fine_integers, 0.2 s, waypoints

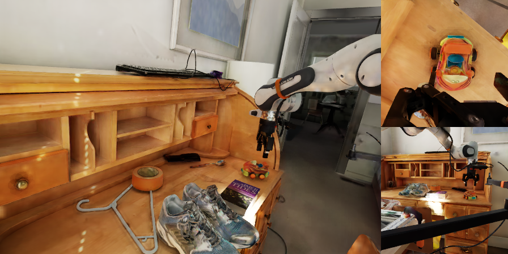R 564 -527 109, -1 1 -100, -54 84 1, 83. Camera 362 466 456, 50 -83 -26, -84 -54 10
56415,-52682,10911,8840,-30063,-151,8261

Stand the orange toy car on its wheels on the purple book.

56718,-53215,11098,8757,-30113,-4,8336
